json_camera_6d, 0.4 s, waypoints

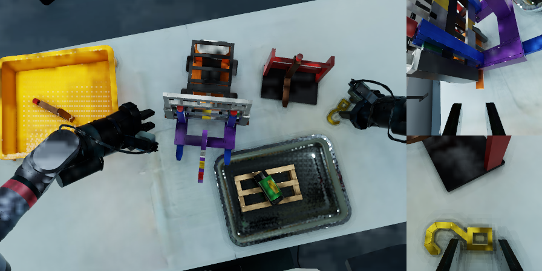R 435 -84 1015, -46 -18 87, 61 -77 17, 47. L -142 -42 892, 69 -34 64, -7 85 52, 27. Camera 992, 0 -21 -98
{"right": {"position": [0.435, -0.084, 1.015], "rotation": [-0.645, -0.609, -0.462, 0.611, -0.774, 0.166], "gripper": 0.047}, "left": {"position": [-0.142, -0.042, 0.892], "rotation": [0.720, 0.405, -0.563, -0.068, 0.849, 0.524], "gripper": 0.027}}

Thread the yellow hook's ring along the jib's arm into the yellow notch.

{"right": {"position": [0.436, -0.084, 1.016], "rotation": [-0.646, -0.607, -0.462, 0.612, -0.774, 0.162], "gripper": 0.047}, "left": {"position": [-0.142, -0.042, 0.892], "rotation": [0.720, 0.405, -0.563, -0.067, 0.849, 0.524], "gripper": 0.027}}
